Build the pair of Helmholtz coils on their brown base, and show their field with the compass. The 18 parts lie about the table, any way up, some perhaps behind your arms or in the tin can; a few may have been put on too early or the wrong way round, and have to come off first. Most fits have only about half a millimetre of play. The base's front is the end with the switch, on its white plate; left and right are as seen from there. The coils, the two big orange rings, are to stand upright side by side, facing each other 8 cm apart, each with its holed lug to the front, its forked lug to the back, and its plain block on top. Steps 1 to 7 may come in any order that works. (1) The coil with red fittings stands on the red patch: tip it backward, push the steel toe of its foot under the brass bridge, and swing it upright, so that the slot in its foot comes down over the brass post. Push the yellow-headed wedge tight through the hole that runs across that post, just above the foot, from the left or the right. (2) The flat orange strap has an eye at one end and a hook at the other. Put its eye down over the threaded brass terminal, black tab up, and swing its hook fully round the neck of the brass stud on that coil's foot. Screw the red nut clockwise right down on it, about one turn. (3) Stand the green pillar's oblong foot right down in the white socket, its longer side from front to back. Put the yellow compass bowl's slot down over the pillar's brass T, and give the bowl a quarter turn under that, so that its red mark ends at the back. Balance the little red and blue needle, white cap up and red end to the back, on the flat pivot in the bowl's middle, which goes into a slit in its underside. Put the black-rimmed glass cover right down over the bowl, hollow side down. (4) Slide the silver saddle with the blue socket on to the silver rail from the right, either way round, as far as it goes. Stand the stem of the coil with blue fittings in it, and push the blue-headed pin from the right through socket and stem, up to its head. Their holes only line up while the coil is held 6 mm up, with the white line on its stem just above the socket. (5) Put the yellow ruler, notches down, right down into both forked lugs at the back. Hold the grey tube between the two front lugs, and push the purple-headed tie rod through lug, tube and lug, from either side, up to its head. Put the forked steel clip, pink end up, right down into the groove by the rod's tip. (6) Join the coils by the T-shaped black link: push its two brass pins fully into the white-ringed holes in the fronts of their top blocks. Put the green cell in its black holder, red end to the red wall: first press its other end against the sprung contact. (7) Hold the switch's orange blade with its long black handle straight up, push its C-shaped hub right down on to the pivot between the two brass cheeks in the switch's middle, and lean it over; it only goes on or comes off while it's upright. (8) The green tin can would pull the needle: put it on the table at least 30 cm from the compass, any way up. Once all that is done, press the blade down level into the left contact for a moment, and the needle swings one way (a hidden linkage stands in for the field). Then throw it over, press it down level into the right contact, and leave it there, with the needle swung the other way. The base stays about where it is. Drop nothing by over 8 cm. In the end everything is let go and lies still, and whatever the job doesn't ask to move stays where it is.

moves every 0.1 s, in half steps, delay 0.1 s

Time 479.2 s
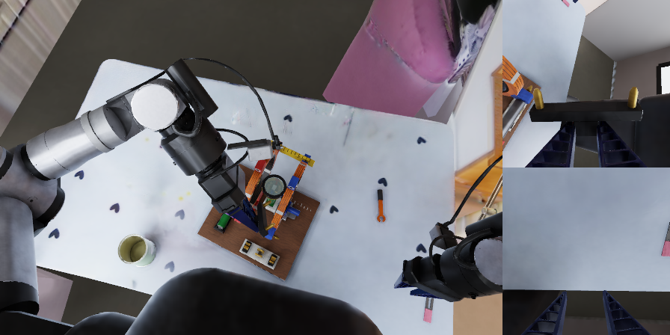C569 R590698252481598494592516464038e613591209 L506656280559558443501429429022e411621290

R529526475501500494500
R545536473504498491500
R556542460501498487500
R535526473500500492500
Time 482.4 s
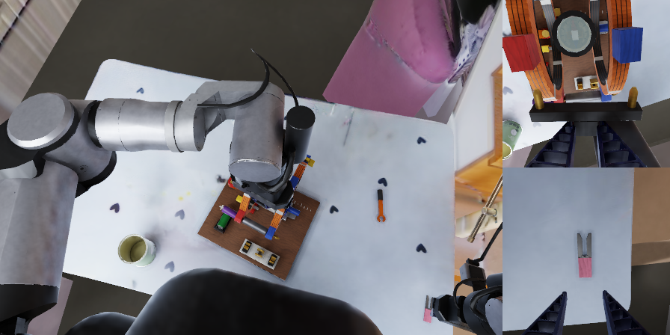C569 R615717239500600501595500468038e613592203 L508669296506600497586493449022e442601299

R499502496 L503508512506490515490
R499502494 L501506506504494509490
R501500496
hold
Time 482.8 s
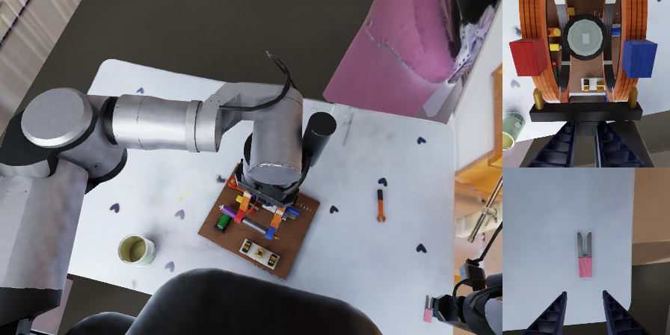C569 R615717239500600501595500468038e613592203 L508670297499600499588500453022e446598299

hold
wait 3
L503500503
L506500509
L505500511
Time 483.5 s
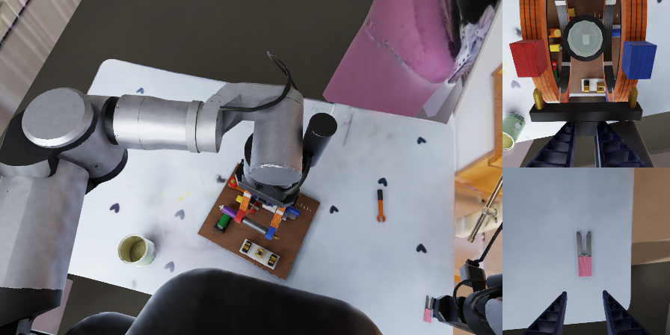C569 R615717238500600501595500468038e613592203 L509670298499600500588500453022e447598299

L504500509
L504500507e508482498
L504500507e508480498
L500500510
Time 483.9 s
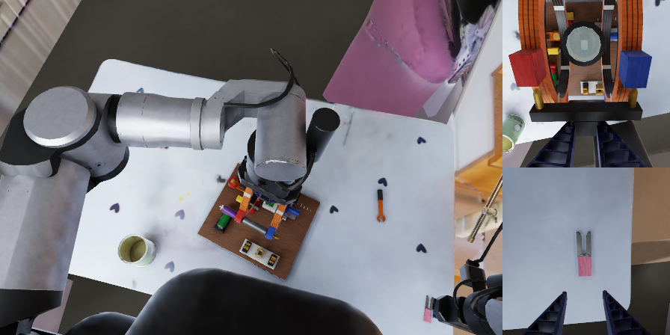C569 R615717238500600501595500468038e613592203 L510670299499600500588500453022e448596299

L502500508
L504500507
L504500507
L503500505
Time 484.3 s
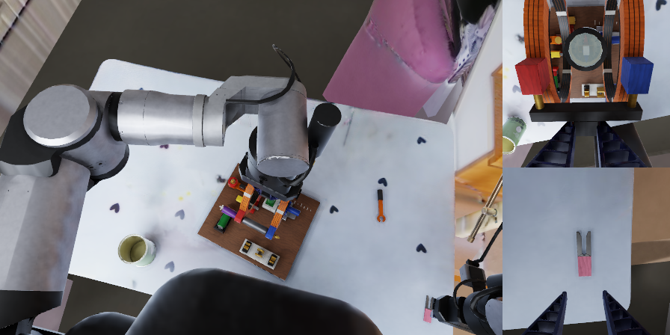C569 R615717238500600501595500468038e613592203 L510670301499600500588501453022e448595298

L504500507e510488498
L505500511e510486498
L505498513
L504498509
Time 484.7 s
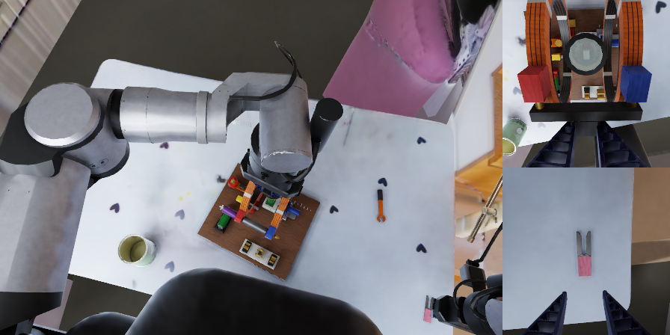C569 R615717238500600501595500468038e613592203 L511670302499600500588501453022e449594298

L506498509
L505500511
L504500509498500500490
L504500509
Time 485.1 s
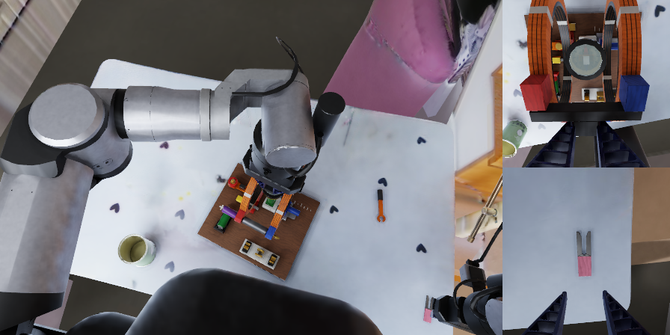C569 R615717238500600501595500468038e613592203 L512670304499600500588501453022e451594298

L504498507
L505498511
L500500500
L500500500500500500490
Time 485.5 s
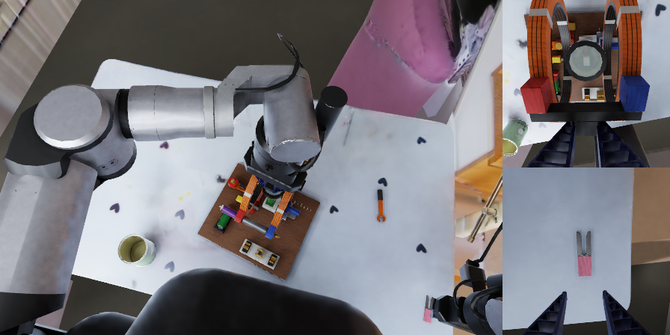C569 R615717238500600501595500468038e613592203 L512670304498600498588501453022e452594298

hold
hold
hold
hold
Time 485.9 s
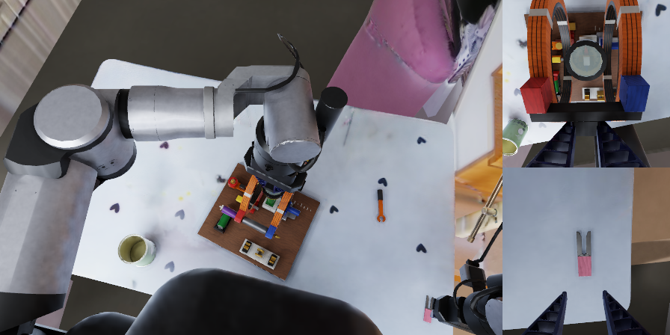C569 R615717238500600501595500468038e613594203 L512670304498600498588501453022e452594298

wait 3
R500524500 L500500502500500500514
R500544500 L500500502500500500514
R498536499 L500500502500500500512
R500528500 L500484500
R500528502 L500470500
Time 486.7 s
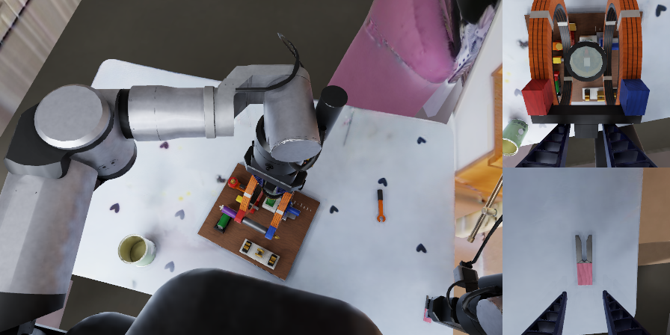C569 R615724238500600501595500468038e613598205 L512670305498600498588501453034e452594298

R498528500 L502468500
R502516501 L502482500
R500512502 L500486500
R500510502 L498484500e498478499
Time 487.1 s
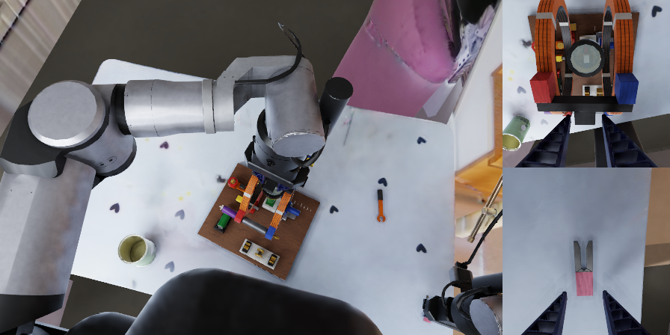C569 R615727238500600501595500467038e613601206 L512665305498600498588501453034e452591297

R498510500 L500482500e498476499
R500508500 L499486502
R499510502 L498488500
R500510502 L498488500
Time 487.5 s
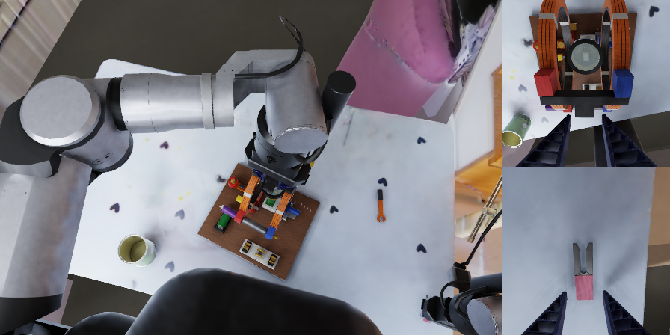C569 R615729238500600500595500467038e613603206 L512662305498600498588501453034e452588297

R500508502 L500486500
R500506500 L500488498
R499504502500500500462 L500494498
R499502502500500500462 Le498488499
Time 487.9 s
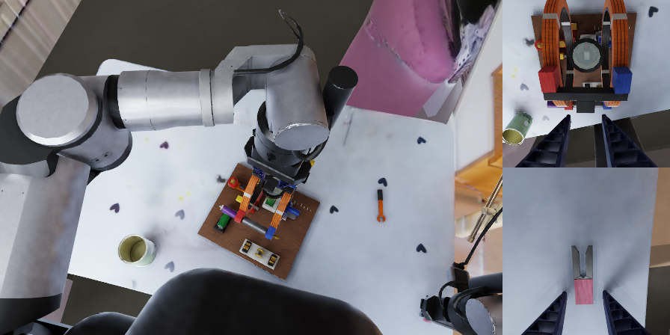C569 R615730238500600500595500467024e613604206 L512660305498600499588501453034e452587297

R499500502500500500477 Le498490499
R499500502500500500484
R499500502500500500484
R499500502500500500484
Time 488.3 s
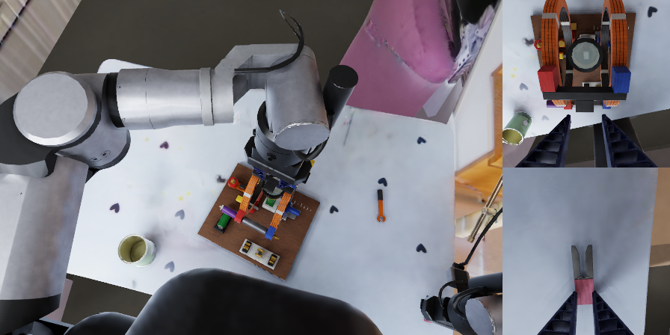C569 R615730238500600500594500467017e613602206 L512660305498600498588501453034e452586297

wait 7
R493464504499502502490
R485430508497504507490
R468432522495512515490
R447456527491520525490
R466478520495514515490
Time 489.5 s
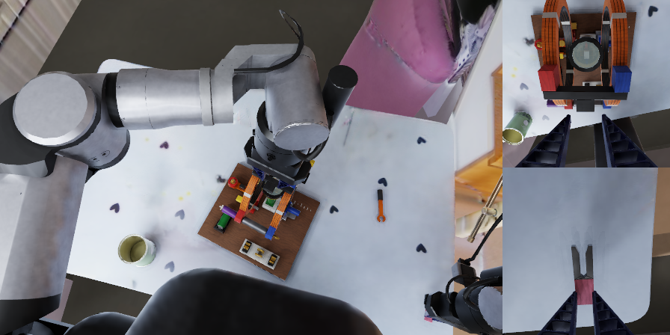C569 R607719240488599496591509459017e613598206 L512660305498600498588501453034e452586297

R468480522495514515490
R450474522490520525490
R467480524495514515490
R471480523495514515490
